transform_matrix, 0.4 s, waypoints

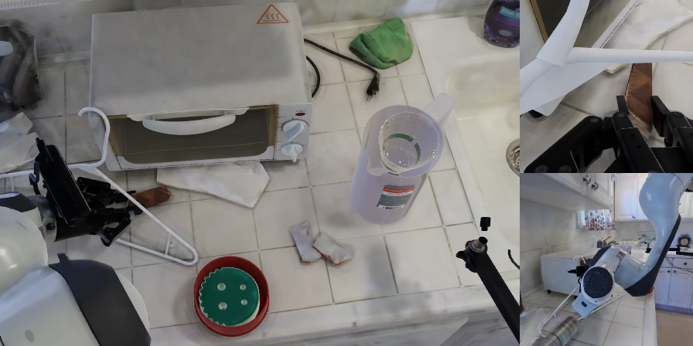R 640 97 20, 35 -75 -55, -91 -42 0, 28. Camera 129 -67 1076, 46 -6 -89, -12 -99 0
matrix: 0.231 -0.907 0.353 0.640 -0.503 -0.422 -0.754 0.097 0.833 -0.003 -0.554 0.020; gripper: 0.028

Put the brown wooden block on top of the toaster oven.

matrix: 0.238 -0.920 0.312 0.568 -0.525 -0.392 -0.755 0.186 0.817 0.016 -0.576 0.078; gripper: 0.006
